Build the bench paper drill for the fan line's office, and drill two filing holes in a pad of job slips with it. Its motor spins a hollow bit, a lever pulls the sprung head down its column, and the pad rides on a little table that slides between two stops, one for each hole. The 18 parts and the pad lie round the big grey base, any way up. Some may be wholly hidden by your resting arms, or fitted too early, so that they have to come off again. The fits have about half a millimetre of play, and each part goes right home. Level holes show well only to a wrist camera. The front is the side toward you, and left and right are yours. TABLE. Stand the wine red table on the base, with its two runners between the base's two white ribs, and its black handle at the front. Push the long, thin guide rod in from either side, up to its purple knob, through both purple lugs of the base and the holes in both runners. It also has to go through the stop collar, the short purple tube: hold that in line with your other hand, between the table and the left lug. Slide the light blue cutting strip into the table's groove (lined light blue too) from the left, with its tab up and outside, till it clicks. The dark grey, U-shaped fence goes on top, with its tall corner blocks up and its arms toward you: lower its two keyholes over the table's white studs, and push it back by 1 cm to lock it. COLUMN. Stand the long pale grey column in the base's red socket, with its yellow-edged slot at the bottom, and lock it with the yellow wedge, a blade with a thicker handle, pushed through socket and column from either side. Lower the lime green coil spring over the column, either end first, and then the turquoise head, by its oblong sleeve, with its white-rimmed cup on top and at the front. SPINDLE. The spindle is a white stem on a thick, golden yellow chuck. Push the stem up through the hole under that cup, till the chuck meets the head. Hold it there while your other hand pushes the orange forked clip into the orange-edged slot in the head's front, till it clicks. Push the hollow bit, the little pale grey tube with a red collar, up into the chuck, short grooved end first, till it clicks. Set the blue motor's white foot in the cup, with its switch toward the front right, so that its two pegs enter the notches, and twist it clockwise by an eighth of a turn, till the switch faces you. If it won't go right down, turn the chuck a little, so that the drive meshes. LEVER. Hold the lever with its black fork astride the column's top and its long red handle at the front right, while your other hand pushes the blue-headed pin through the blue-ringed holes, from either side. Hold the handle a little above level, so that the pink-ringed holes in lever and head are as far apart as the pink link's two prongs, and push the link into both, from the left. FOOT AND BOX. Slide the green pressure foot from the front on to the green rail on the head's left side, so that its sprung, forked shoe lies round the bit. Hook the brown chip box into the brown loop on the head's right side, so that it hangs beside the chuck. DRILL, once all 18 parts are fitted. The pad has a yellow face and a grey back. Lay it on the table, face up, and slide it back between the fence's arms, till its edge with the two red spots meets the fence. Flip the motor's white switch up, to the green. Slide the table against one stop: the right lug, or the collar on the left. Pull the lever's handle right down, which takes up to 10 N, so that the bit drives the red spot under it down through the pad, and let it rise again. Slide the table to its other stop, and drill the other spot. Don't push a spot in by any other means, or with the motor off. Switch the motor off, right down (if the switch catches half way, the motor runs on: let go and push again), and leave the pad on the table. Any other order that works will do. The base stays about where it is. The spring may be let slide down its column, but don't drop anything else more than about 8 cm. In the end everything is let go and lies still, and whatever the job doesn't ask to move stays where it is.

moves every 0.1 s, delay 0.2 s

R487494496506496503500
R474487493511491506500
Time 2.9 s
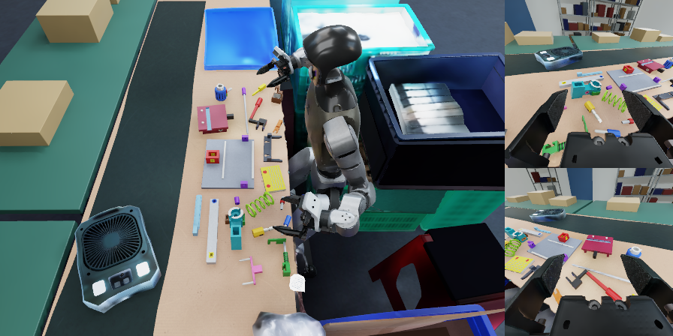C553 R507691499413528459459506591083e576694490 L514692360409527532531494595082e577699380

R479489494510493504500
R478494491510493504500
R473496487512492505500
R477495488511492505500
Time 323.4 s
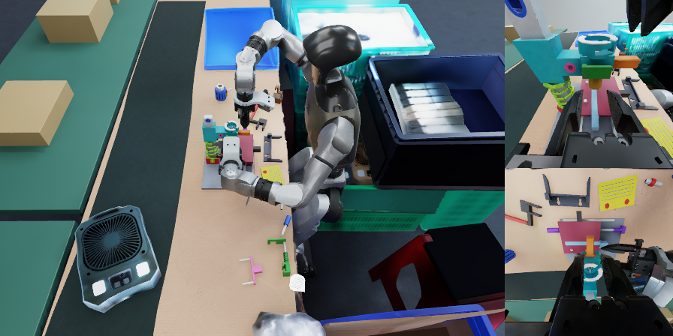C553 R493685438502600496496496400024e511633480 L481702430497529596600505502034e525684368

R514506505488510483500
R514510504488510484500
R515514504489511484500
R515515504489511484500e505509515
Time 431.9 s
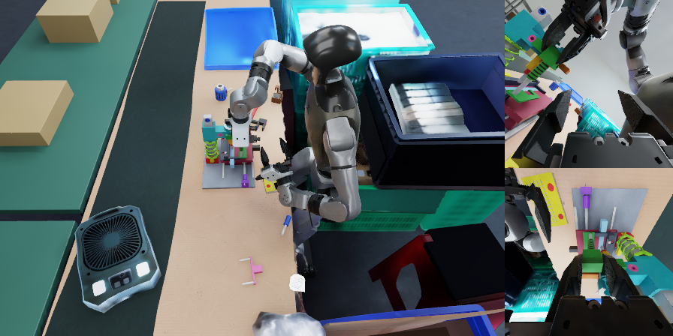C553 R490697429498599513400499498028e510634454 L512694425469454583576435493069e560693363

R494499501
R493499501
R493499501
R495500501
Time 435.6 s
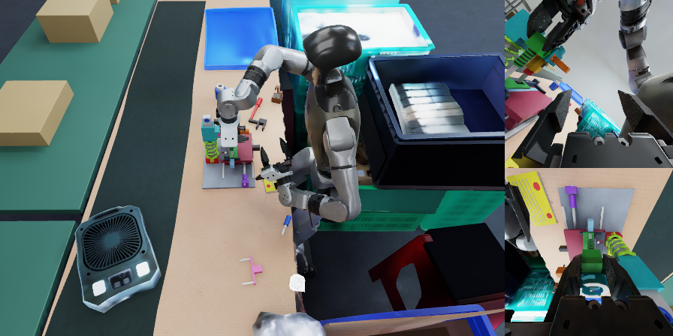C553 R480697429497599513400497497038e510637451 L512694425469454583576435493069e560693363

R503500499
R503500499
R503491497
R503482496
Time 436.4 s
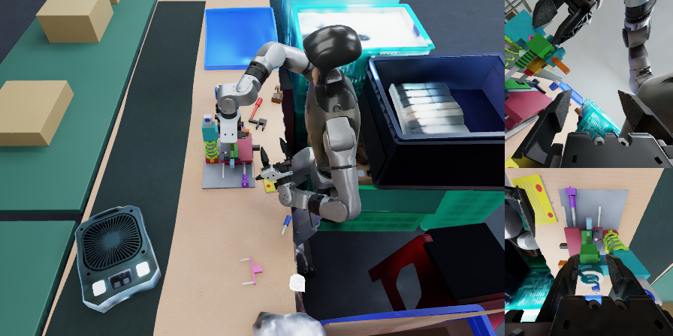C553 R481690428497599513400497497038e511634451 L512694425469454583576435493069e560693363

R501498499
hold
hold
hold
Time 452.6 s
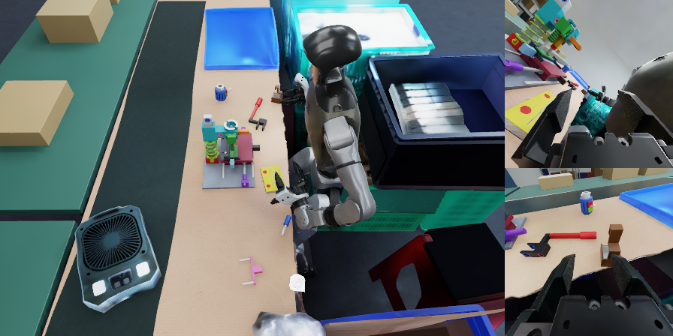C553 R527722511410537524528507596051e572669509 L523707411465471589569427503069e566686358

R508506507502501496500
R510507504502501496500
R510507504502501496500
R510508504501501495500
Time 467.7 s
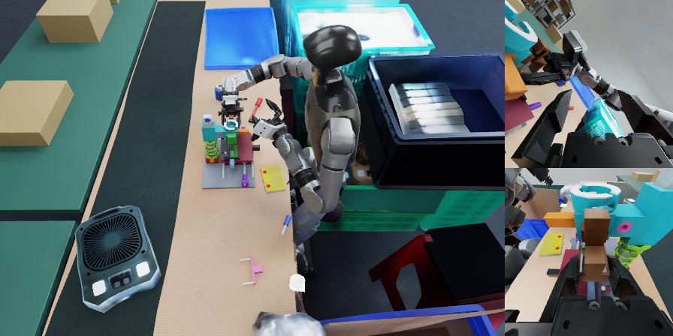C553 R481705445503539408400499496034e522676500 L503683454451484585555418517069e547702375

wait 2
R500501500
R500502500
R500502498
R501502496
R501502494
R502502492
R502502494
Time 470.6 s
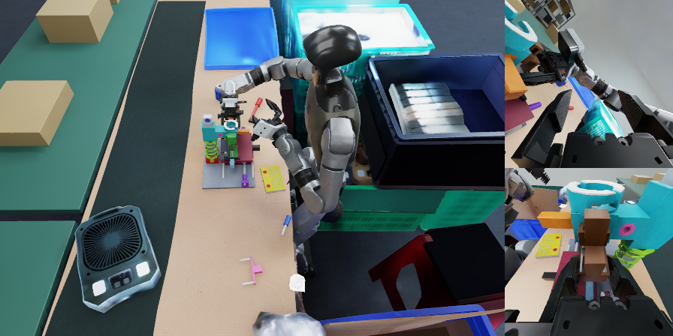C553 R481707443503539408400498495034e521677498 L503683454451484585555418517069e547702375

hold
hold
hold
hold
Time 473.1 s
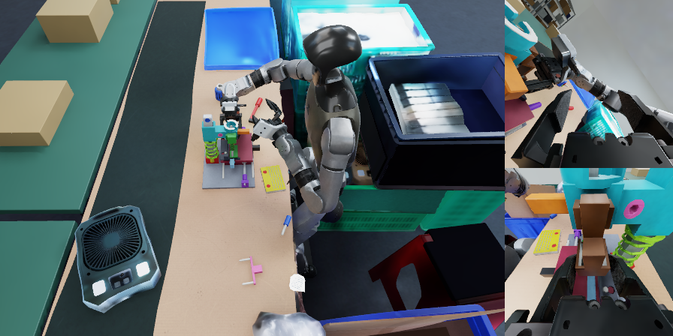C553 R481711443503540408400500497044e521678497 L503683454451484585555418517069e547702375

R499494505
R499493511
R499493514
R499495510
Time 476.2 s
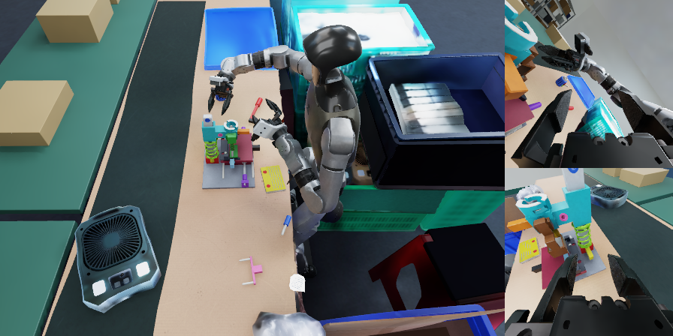C553 R465700466468547418409508540044e524668504 L503683454451484585555418517069e547702375

R482500528504521495506
R484501529504522495500
R487503531504521495505
R489503532505521494500
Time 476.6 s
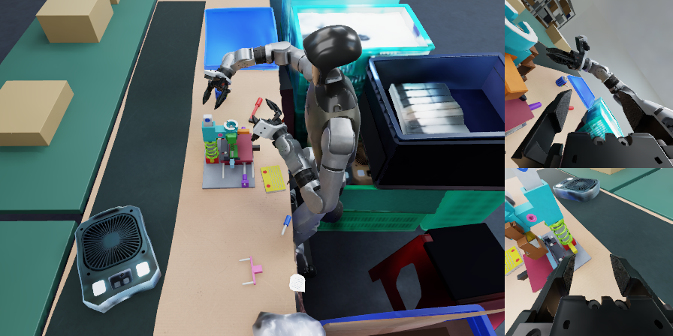C553 R459701474453553429421511560051e525666505 L503683454451484585555418517069e547702375

R492505534505521493500
R494505535505522493500
R497506535505521494505
R499507535505521493505
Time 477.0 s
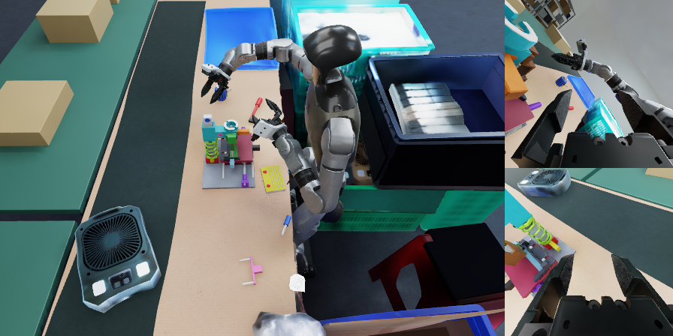C553 R455702487440562448442512581054e527664506 L503683454451484585555418517069e547702375

R503509536505520492505
R505509537505521492500
R508509538506521492505
R511511538506521491500
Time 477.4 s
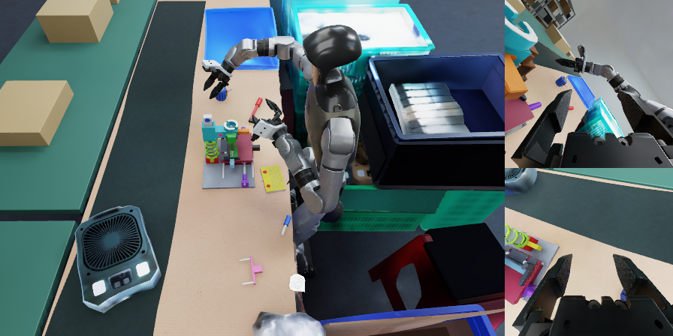C553 R456705498436569467464511592061e528662507 L503683454451484585555418517069e547702375

R514512537506520491500
R516513537506521491500
R518514535505520491500
R518513530504517491500
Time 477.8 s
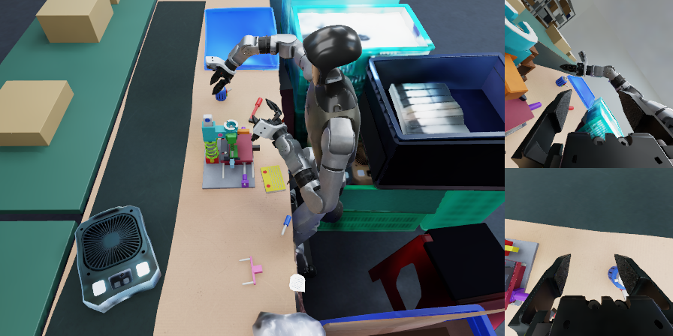C553 R460709510439578487488507599064e530661508 L503683454451484585555418517069e547702375

R515511525504514493500
R512511521504511494500e502507500
R510511517503508495500
R508509516503507497500
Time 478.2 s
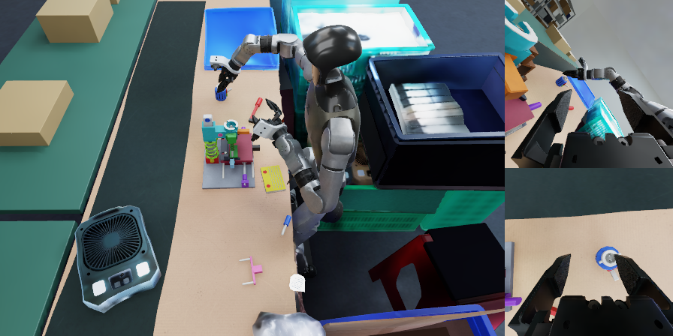C553 R465714517445584500505504600064e531662509 L503683454451484585555418517069e547702375

R507508515504506497500
R506508511503504497500
R504507509502503498500
R504507509502503498500
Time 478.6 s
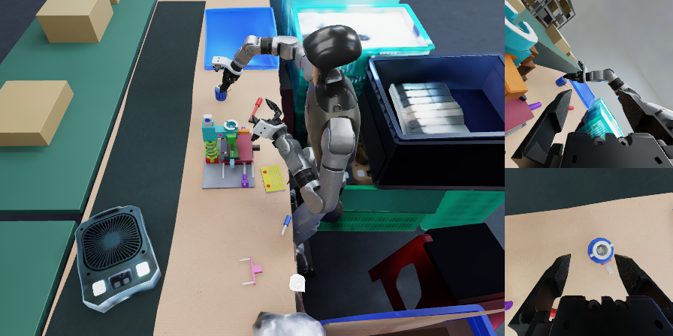C553 R467717520448585504511502599064e531664509 L503683454451484585555418517069e547702375

R504507509502503498500
R506508509503504497500
R506507509503503497500
R505505507502502498500
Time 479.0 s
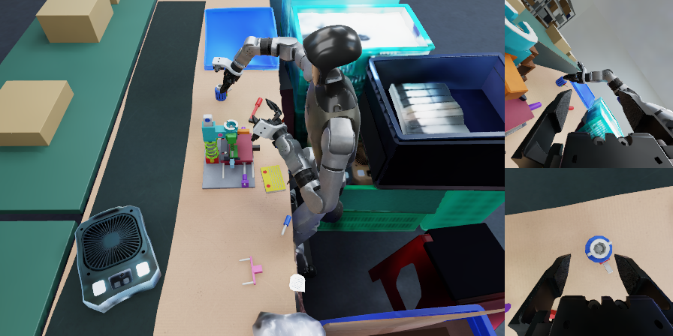C553 R468718521449586506514502599064e531664508 L503683454451484585555418517069e547702375

R503504505
R503503505
R502503505
R502503505
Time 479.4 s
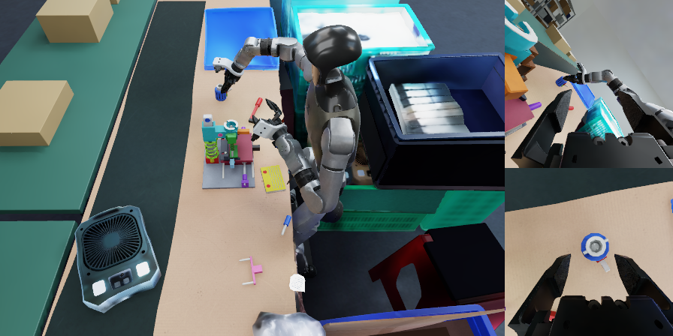C553 R468719522450586507515501599064e531665508 L503683454451484585555418517069e547702375

R502502504
R502501503
R501501501
hold
hold
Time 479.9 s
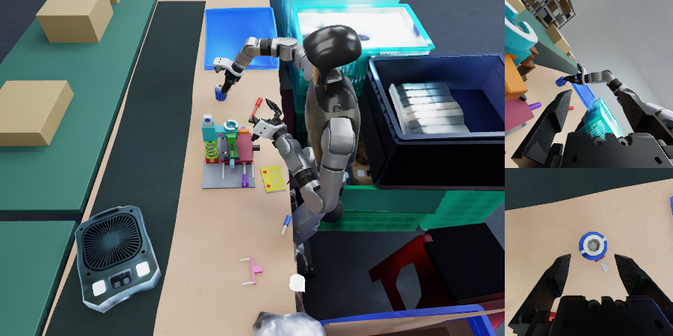C553 R469719523451587508516500599064e530665508 L503683454451484585555418517069e547702375

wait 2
R496509501
R491517503
R490519504
R492515506
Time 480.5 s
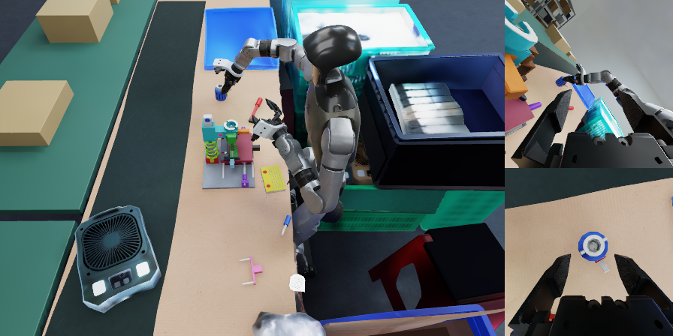C553 R468721523451587508516500599064e529666507 L503683454451484585555418517069e547702375

R494513506
R493512504
R496508504
R499503504
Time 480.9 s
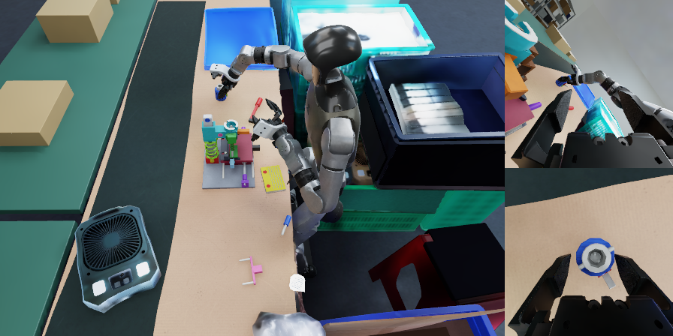C553 R465727523451587508516500599064e525669504 L503683454451484585555418517069e547702375

R500500502
hold
R499500498500499500460
R498500498500499500460
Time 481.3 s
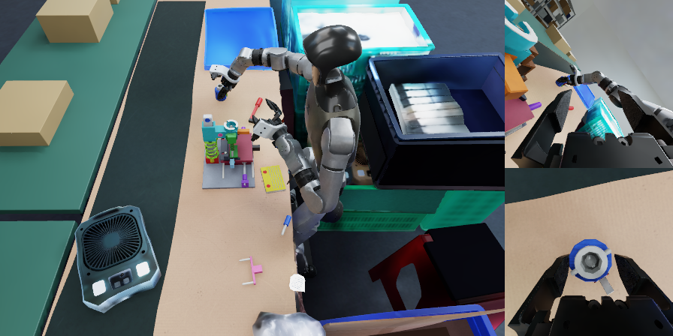C553 R464729525451587509517499598064e523670502 L503683454451484585555418517069e547702375

R499499498500499500460
R499500499500499500460
R500500500500500500460
R501500502500500500460
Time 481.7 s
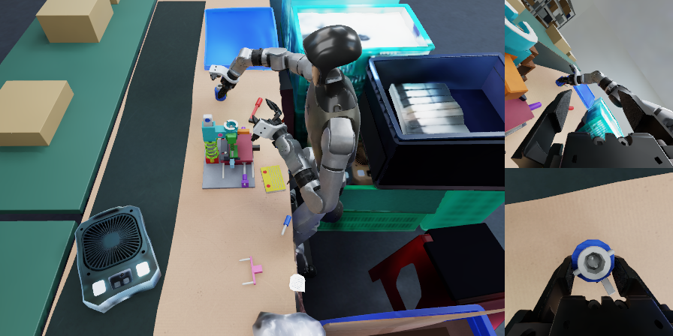C553 R464729524451587508516500599046e522670502 L503683454451484585555418517069e547702375

R502492500
R505486500
R506482497
R504480493
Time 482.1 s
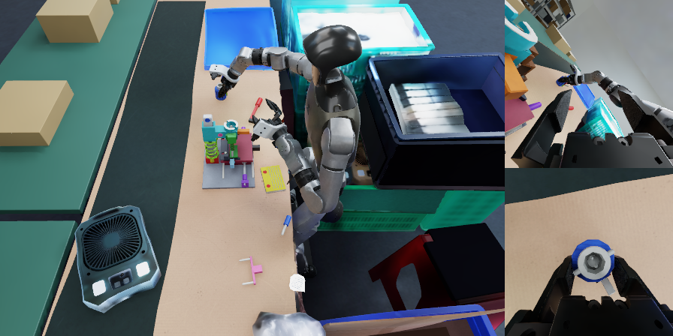C553 R465727526452587510516498599046e524669503 L503683454451484585555418517069e547702375

R502486494
R500494495
R499499496
R499499499
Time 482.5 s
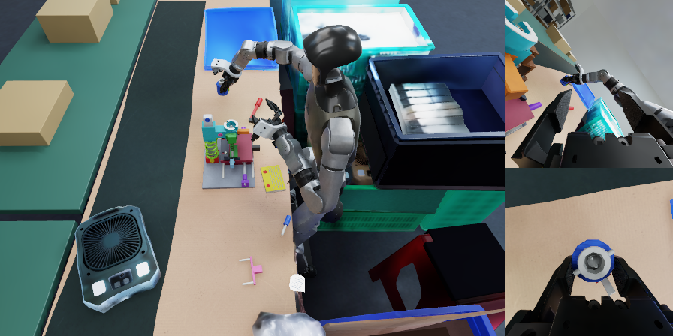C553 R467722524452587509515498599046e527666506 L503683454451484585555418517069e547702375

R499499498
R499499498
hold
hold
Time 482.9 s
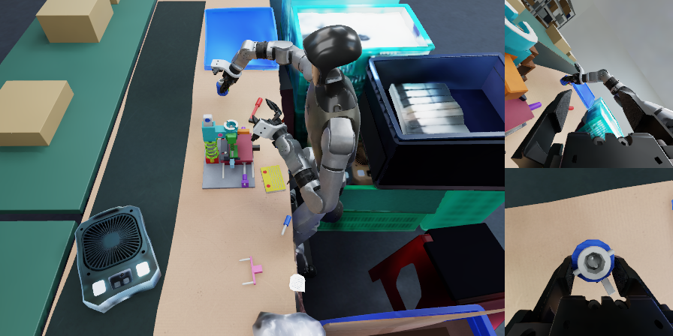C553 R466722524451587508515499599046e527666506 L503683454451484585555418517069e547702375

hold
hold
R497495498501499502490 L500504498
R493491495501497503490 L501508495501500499500
R490488493501495505490 L501511493
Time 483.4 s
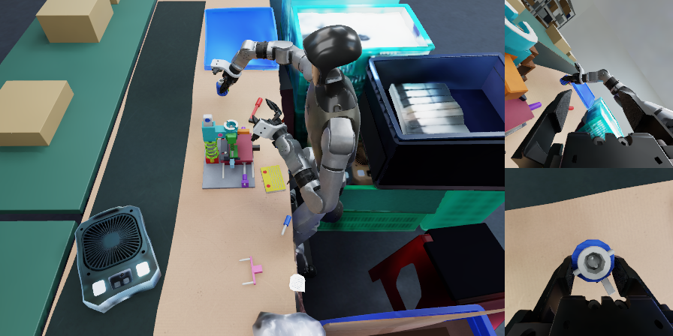C553 R466721524451587508515499599046e527666506 L503683454451484586555418516069e548702374

R488487494501495505490 L501512492
R487486494502495506490 L501511492501500500500
R488486494502495505490 L501511492
R488487493502494505490 L501512492502500500500
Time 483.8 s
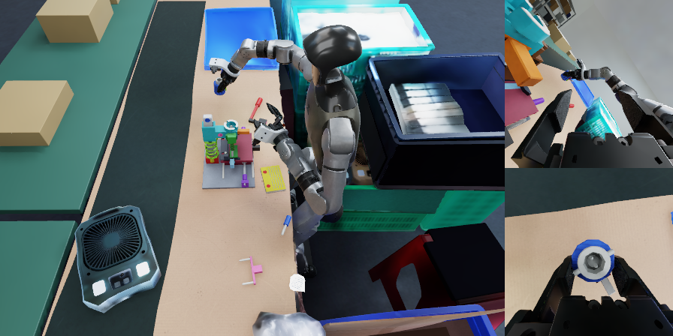C553 R463718521446584506511500599046e527665506 L504687452451483586554417515069e551701373

R488486493502494506490 L502513492
R488487493503494506490 L502514492502500501500
R488488492503494506490 L503514493
R488488492502494506490 L504514493501501501500
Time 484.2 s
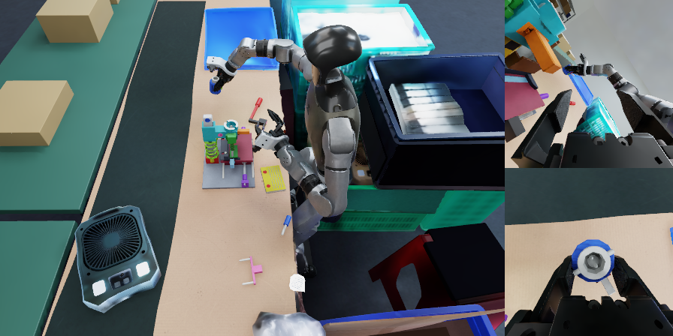C553 R459714518441580503504499600046e527665506 L505691449451481585553416512069e554700371

R488488493502494506490 L504513494
R488487492502494506490 L506513494501501500500
R488488492502494506490 L507513493501501500500
R489488490502494506490 L508514492501502500500
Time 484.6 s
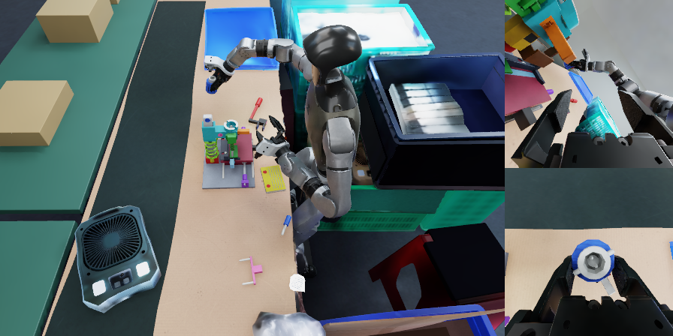C553 R456711515436577500498498600046e527664506 L506695447452480585554416510069e556700370

R489488490502494506490 L509514493
R489488489502493506490 L509514493501502500500
R489488491502494506490 L509513493
R489488489502494507490 L506509495
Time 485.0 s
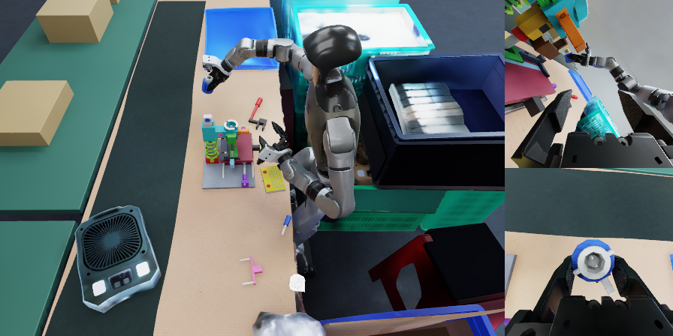C553 R453708512432573496491497600046e527664506 L509700444454478586554416508069e558699369

R489488488502493507490 L504505498
R489488486502493507490 L502503500
R489488487502493507490 L502503500
R489487486501493507490 L502502500
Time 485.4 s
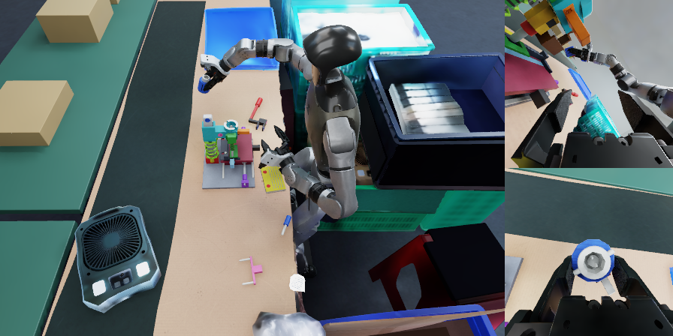C553 R450705508428569492485495599046e527664506 L510702443454478586554416507069e560698369

R490488488501494506490 L502502500
R491488488501494506490
R491488486501493506490
R491487485501493507490
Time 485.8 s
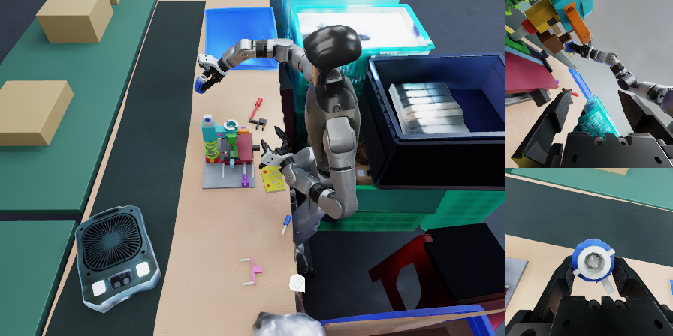C553 R447702505424564488479493597046e526664506 L511702443454478586554416507069e560698369

R491486484501493507490
R491486484501492507490
R493488487501494506490
R493488487502494507490
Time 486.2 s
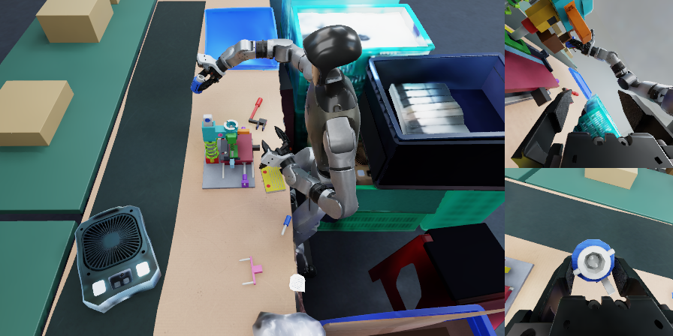C553 R445699500422560483472491596046e526664506 L511702443454478586554416507069e560698368

R493487485502493507490
R493486485501493507490
R494486485501493507490
R493485483501493508490
